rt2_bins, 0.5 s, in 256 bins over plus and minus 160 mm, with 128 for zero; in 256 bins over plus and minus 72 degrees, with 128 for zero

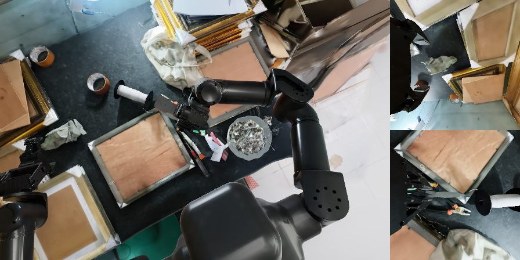R 398 -35 60, 17 14 -98, 65 -76 0, 25. L 507 475 133, 57 -7 -82, 80 -21 57, 104. Camera 225 -3 967, 13 -7 -99, -43 -90 0

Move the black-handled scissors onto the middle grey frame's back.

0 127 132 136 128 128 128 255 128 128 128 128 128 128 7
